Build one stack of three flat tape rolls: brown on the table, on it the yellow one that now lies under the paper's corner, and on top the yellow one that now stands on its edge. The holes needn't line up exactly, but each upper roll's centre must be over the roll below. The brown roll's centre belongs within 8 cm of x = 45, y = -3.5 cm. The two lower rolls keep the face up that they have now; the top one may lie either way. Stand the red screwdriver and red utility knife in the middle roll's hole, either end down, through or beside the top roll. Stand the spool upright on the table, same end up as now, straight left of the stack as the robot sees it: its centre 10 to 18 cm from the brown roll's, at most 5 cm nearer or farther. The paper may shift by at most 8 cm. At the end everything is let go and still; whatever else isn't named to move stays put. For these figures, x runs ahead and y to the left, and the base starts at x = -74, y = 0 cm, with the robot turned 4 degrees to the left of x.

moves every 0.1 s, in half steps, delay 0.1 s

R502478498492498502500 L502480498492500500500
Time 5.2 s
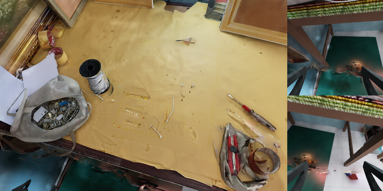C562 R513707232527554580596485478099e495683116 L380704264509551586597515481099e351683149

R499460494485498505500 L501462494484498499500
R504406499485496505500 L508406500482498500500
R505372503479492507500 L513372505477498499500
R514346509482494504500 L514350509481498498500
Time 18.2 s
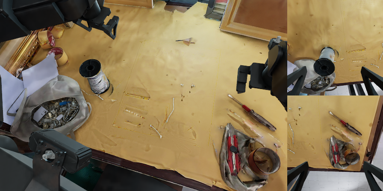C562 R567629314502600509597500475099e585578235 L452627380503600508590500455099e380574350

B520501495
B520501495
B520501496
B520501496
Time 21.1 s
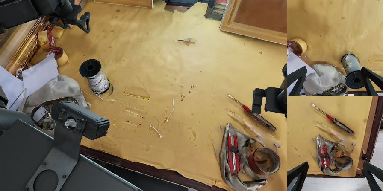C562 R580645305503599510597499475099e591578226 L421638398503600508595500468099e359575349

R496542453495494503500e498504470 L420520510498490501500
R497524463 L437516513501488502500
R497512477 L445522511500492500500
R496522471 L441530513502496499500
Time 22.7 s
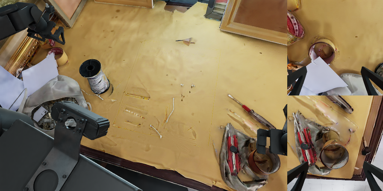C562 R584663284503599510598499480099e589583208 L384658405504599510596499473099e345582338

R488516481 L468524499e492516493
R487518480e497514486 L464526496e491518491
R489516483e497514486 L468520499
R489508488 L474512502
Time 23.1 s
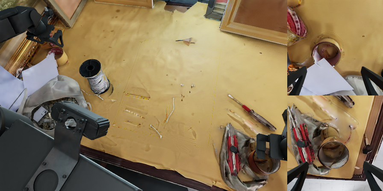C562 R584666281503600508598499480099e588584207 L381662405503600509596500473099e344583338

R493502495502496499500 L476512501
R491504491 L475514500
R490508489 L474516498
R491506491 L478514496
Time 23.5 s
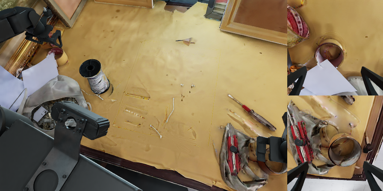C562 R584667280503600509598499480099e588585205 L379663406503600509596500473099e344584338

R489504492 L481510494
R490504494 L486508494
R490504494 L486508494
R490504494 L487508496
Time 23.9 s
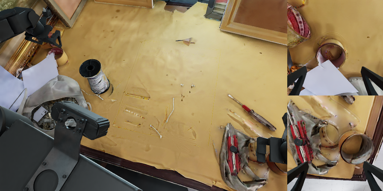C562 R584667279503600509598499480099e588585205 L378664406503600509596500473099e344584338

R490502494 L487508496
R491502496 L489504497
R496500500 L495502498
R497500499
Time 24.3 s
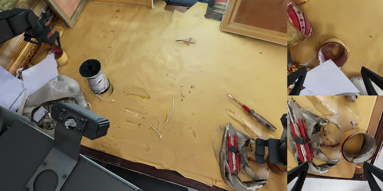C562 R583668278503600508598499481099e588585204 L376665405503600509597500474099e344584337

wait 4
R519500501 L497512499
R537502501 L496524497
R566504502 L495540498
R591506502499506498500 L498548496
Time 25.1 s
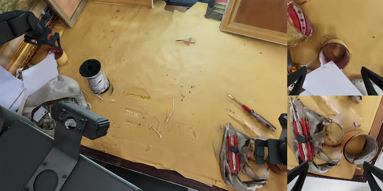C562 R584668279500600509599501486099e588585204 L375667405503599510597500475099e344585337

R580504501499508498500 L500540496
R556522503501510497500 L512534501
R528536506 L519532506
R515546499 L517534502
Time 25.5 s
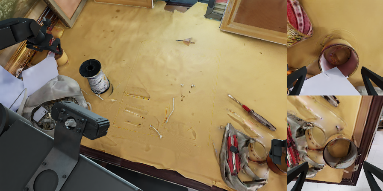C562 R595669279502599510599500484099e588585204 L373674405502599510597500476099e345586338

R512540498 L514528502
R512526496 L513516502
R512522496 L515512503
R511524499 L515512503
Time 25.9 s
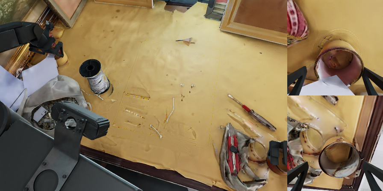C562 R596675279501599511599501483099e589587208 L373679405502600510597501476099e346587341

R510526497 L515514503
R510524497 L515514503
R510522497 L515512503
R510524497 L517514502e506512508
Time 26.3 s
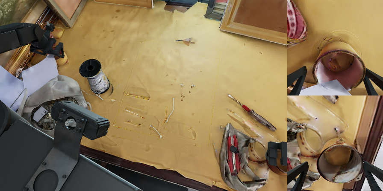C562 R596678279501599511599501483099e589587209 L373681405502600510597500476099e347588342

R510522497 L517512502
R510516497 L518506504
R511510499 L518498509
R511508499 L517498507
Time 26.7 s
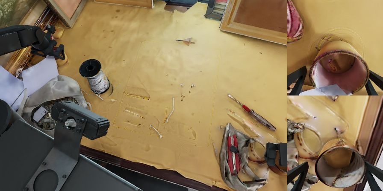C562 R596680279501599510599501483099e590588210 L373683404502600509597500476099e347589342

R509508500 L518498509
R509508500 L518498509
R509508500 L514500506
R508506498 L508500503
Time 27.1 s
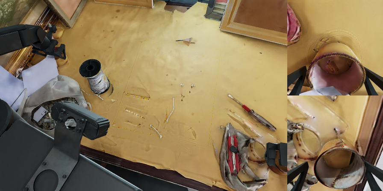C562 R596681279501600510599500483099e590588211 L374683405502600509597500475099e348589342

R505502497
hold
hold
hold
R500500500499500498470 L503500501500502500471
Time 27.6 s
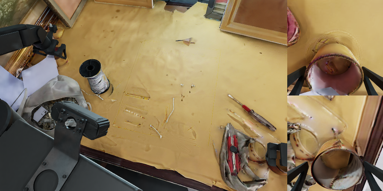C562 R597681279502600509598500483099e590588211 L375683405502600509597500475099e348589343

R500500500500500500470 L503500501500502500471
R496500502500498500484 L503500501499500498485
R499500503500500500489 L500498500500500500489
R499500503500500500489 L498500501500500500489
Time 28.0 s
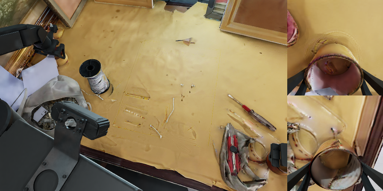C562 R597681279502600509598499483082e590588211 L375683405502600509597500474083e348590343

R498500501500500500489 L500500500499500498489
R497476504 L498490501
R496452502 L497480504
R498428510 L500470504
R496410518509500500490 L500460509
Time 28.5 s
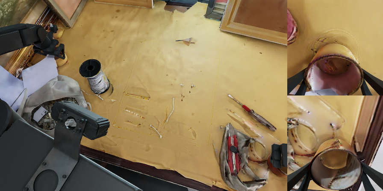C562 R597679277502600504598499482082e590587210 L375682404502600507597500474083e348589343

R491414523511498499490 L499462507
R476432540508498498490 L496460502
R458448554506496499490 L495456498
R458460554507492501490 L498462501
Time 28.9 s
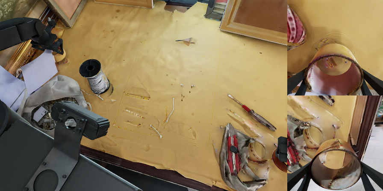C562 R596667280502600505598499480082e588585207 L376676406502600507597500474083e347588342

R452472559509492500490 L499468503
R454482558506496499490 L496468502
R440486567504490500490 L497464506
R454488551504490500490e509510538 L497472504
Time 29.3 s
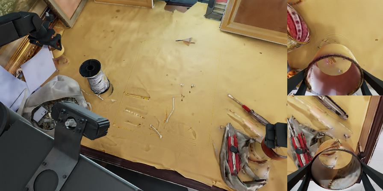C562 R588664290502600506598499482082e590585215 L377670408502600507596500474083e346586341

R453490545505492502490e507512535 L494474505
R453498545 L495470507
R439498556501492502490 L497462515
R449500540501490502490 L498472513
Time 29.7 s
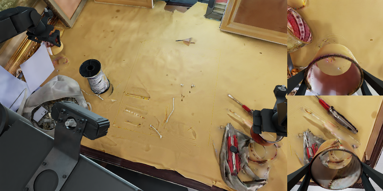C562 R581663300503600508599499484082e592586224 L377665409502600507596500473083e346585340

R453500536501494502490 L495472516
R453500540 L496468518
R437498557501492502490 L502460526
R451496544501492502490 L506472520
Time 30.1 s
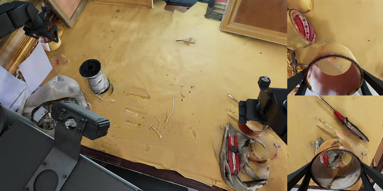C562 R573663309503600507599498486082e592586236 L377660411502600507597499474083e346584340

R457496538501494502490 L514472513
R457498543 L519464510
R446498556504496503490 L531454516
R459498542504494503490 L529466512
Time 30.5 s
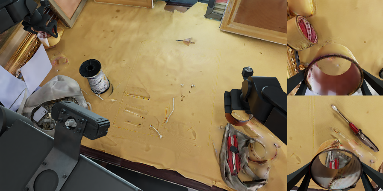C562 R564663317502600507599499489082e591587248 L378655413502600507597500475083e347583341

R466498538 L535468502
R468500546500502500490 L543462496
R452500564 L565452495504506498490
R464498544501496502490 L555464498504508498490
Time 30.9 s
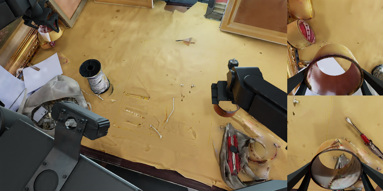C562 R555664326502600508600499492082e588588259 L384649414502600507597500478083e348582342

R471498540 L554474494504510498490
R472500546 L553478488502508499490
R452498564503498501490 L570472486502512499490
R462498545 L559476492502510499490
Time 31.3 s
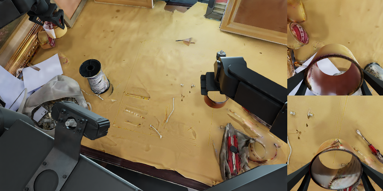C562 R548664335502600508600498494082e584589270 L392644413502600508597500475083e351581344

R471498540 L556486491502512499490
R471500547501504502490 L558492485502512499490
R453500561 L574492482502514499490e528480519
R462498545502498504490 L560492484502514499490e524478515
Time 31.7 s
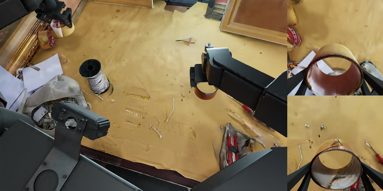C562 R540664344502600508600498496082e579590280 L402642411503600508596500471083e354579347

R471500540 L554494483501514502490
R473500548501502502490 L555500480500510500490
R454498563 L572502478498514501490
R461496543 L557502479497514499490
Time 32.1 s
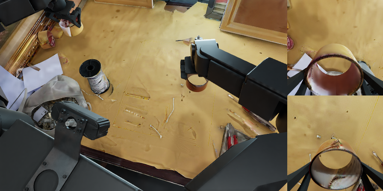C562 R533664353502600509600498497082e573591289 L413641410503600509594501465083e359576350

R470498541501500502490 L552502479499512498490
R472502546 L555502480500510500490e531484515
R456502562 L573502475498516501490e543480522
R461500541 L555500480499514503490
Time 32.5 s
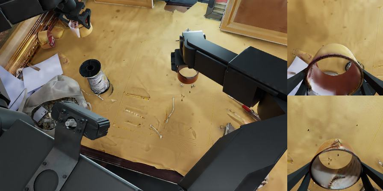C562 R525664362502600509600498499082e565592298 L423642407503600508592500460083e364575353

R471510540499500503490 L552496482502512499490
R475520547 L558496481501510497490
R467526553 L573498475499514498490
R459538546 L582498475500518500490
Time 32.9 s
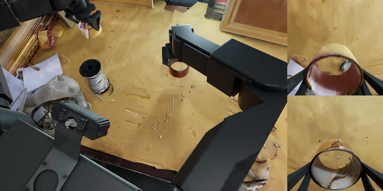C562 R518667371502600508600498500082e556594305 L434641405504600509589501455083e371573357

R475544538 L568502475498514501490e548484518
R489544531 L556506477497512499490e541486514
R492534527 L540504481499510503490
R497520520 L524496490
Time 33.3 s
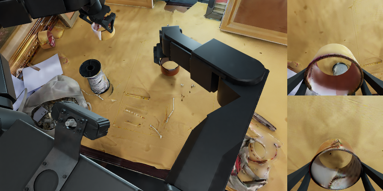C562 R510674378500600508600500500082e547599311 L446642402504600508585500447083e381571361

R498520514 L522496491500506500490
R501522511 L522496491
R498522510 L522498491
R497520508 L519498492500504500490
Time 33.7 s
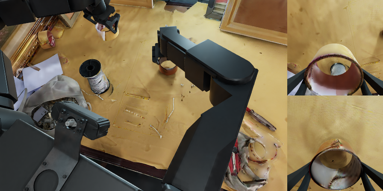C562 R509678380500600508600500500082e543602313 L450642400504600508584501445083e384570362

R500516509 L516500492
R502516508 L516500492499504498490
R501516506 L516500492
R501516506 L514500493499504498490e513488500
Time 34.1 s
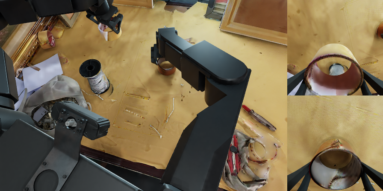C562 R508680382500600508600500500082e541603314 L453641400504600508583501444083e386570362

R502512504 L512500493e512488501
R504508500
R504504500 L500496500
R504504500 L500496500
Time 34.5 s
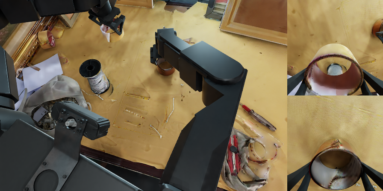C562 R507681383500600508600500500082e539604315 L455642398505600506582499443083e388569362

R504504500 L500494500
R506504499 L500496500
R504504500
R504502500
R504502500
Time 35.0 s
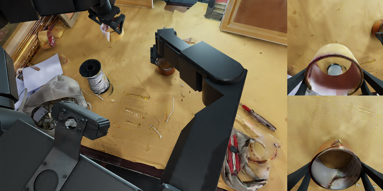C562 R507681383501600508600500500082e539604315 L455641399505600507582500443083e387569362

R504502500
R504502500
hold
R502502499500500500519
R502502499500500500519
R500500500501500502514
R496496502 L498498501
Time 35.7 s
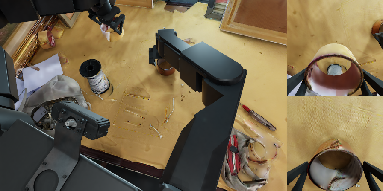C562 R507682383501600508600499499098e539605315 L455641399505600507582500443083e387569362

R497476499 L500500500
R497458499
R503432501 L517502493
R500406504 L533504490
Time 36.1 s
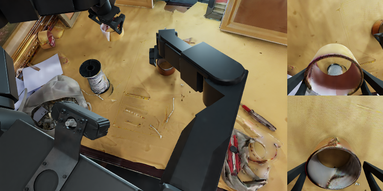C562 R508681381501600506600499498099e540604315 L455641399505600507582500443083e388568362

R498408510506496499500 L540506486
R506432495503494501500 L560508477
R516452478499494503500 L570508474
R531452473498494501500 L584514470
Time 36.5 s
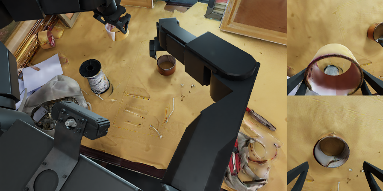C562 R510669381501600506600499499099e544596313 L462640397505599509583501444083e394568363

R537452472 L580518472
R539458466500494500500 L577516475
R539466457496492502500e544456468 L576514476
R544468459497494499500e543452466 L576522476
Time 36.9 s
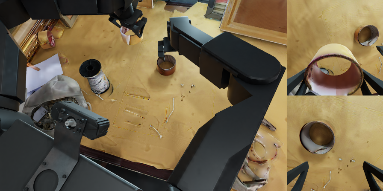C562 R518665374499600502600501500099e553592308 L477641392505599509582501443083e406568366

R553464459499492494500 L575530475
R546470458496492497500 L567534477
R546474454495494498500 L563542478e558548508
R545470456497494499500 L561550479e558554508
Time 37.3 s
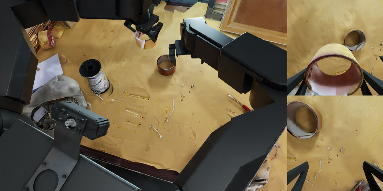C562 R529661365500600498600500502099e561586301 L490645388505599509582501443083e419571367

R544470459497492499500e530452462 L555560476
R542472460497494499500e524450465 L552558478
R543470466499494494500 L545554483
R533476469499494498500 L538552487
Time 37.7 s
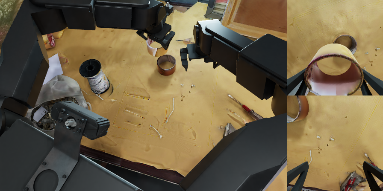C562 R537659358500600494600500504099e567581295 L499653385506599509582501442083e428578367

R525482471 L531546486
R515482481499496498500e503464485 L522532491
R510478486e497458490 L516530492
R514476488500494496500 L512530494
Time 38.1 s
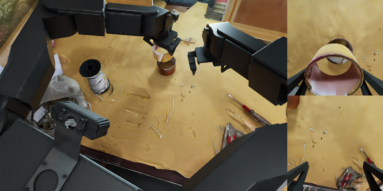C562 R544658352500600492600501505099e570578290 L505660384505600508582500443083e434584367

R507482487 L511532490
R509486486 L511528490
R509484486 L511524492
R508482489 L511526492
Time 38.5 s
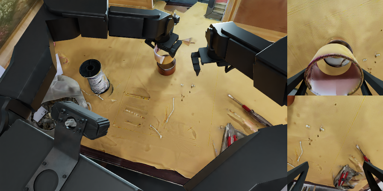C562 R546657351501600492600500506099e571575288 L506663383505600508582500443083e435586367

R508482489499496498500e498472492 L510528493
R504482491e496472493 L509524491
R504482498 L507516492
R496486500 L506512495
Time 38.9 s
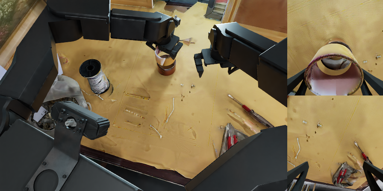C562 R548656349501599490600500507099e571573287 L506666383505600508582500443083e436588367

R496488500 L506512495e504520500
R496488500 L506512495
R494488501 L505514488
R496488500 L503508492
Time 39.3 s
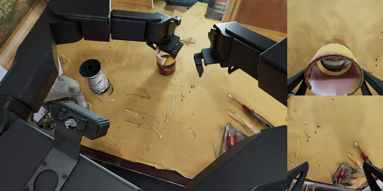C562 R548655349501600490600500507099e571573287 L507666384506599509582500443083e436589367

R497494499 L503502496
hold
hold
hold
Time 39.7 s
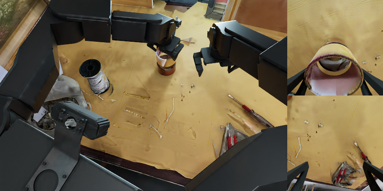C562 R547654349501600491600499508099e571572287 L507667383506600508582500443083e437590367

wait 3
L500504500
L500508500
L500512500
L500516500
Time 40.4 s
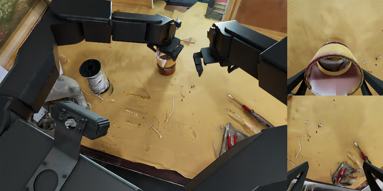C562 R547654349501600491600499508099e571572287 L507668382505600507582500443083e437591367

L501510502
L501510502
L501510502
L500514500
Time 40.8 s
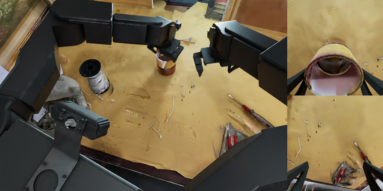C562 R547654349501600491600499508099e571572287 L507670382505600507582500443083e437592367

L500514500
L501510502
L499510503
L500500500
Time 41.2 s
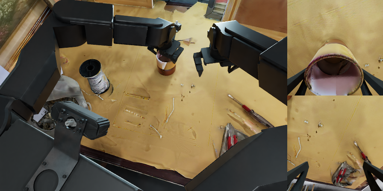C562 R547654349501600491600499508099e571572287 L507672382505600507582500443083e438593367

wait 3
R500500500500500500460 L500500500500500500518
R500498500500500500460 L500500500500500500518
R498498501500500500460 L500500500500500500513
R500500500500500500465
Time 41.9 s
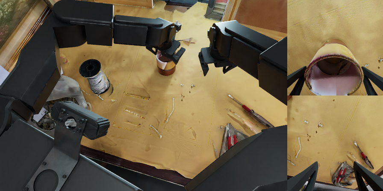C562 R548654349501600491600499508056e571572287 L507672382505600507582500443098e438593367

R498502501500500500481 L500476500
R498502501500500500494 L500454500
L496430505
L492412506
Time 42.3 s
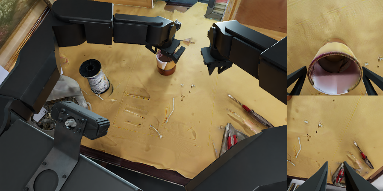C562 R548654349501600491600499508028e571572287 L507668382504600507583500444099e437591367

L487416505
L461430516
L441440522
L432442524e421468509
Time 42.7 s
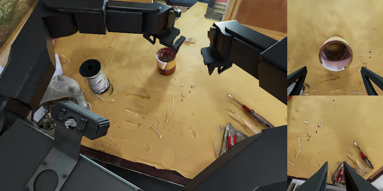C562 R548654349501600491600499508028e571572287 L505654383505600508582500443099e433582367

L454460515e446480505
L457464513
L445460511500504500500
L427448524
